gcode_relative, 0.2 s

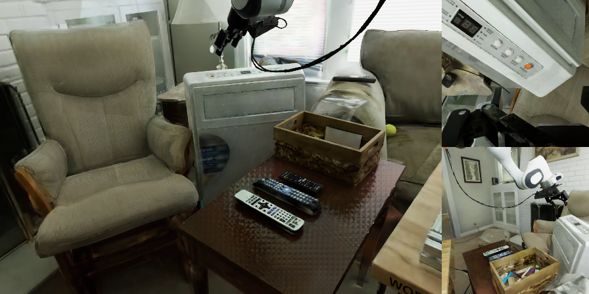R 818 -85 354, 58 -6 -81, -12 98 -16, 84. Camera 38 683 541, 65 -60 -46, -70 -72 -6

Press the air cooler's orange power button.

G91 G1 X-0.3 Y-0.2 Z-0.7
